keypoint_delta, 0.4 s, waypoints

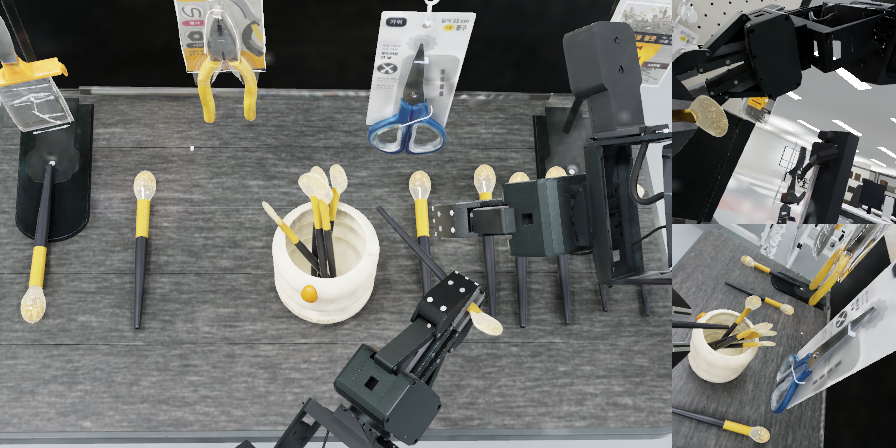R 120 641 345, -61 72 32, 78 49 39, 19. L 119 671 288, 59 -27 76, 40 91 1, 9. Camera 875, 2 88 47, 100 -3 0

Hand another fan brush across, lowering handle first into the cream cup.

R546532494532513541550504536 L468450486466534527463558537
